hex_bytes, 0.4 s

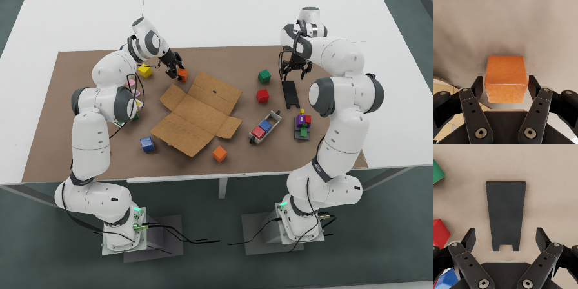R 401 1031 866, 1 97 -26, 100 0 5, 85. L -183 1077 935, 47 88 -10, 20 0 98, 66. Camera 1111, 1 90 43, 100 -1 0

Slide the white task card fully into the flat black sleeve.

80080080080080080006F79B7104B07A281D762106
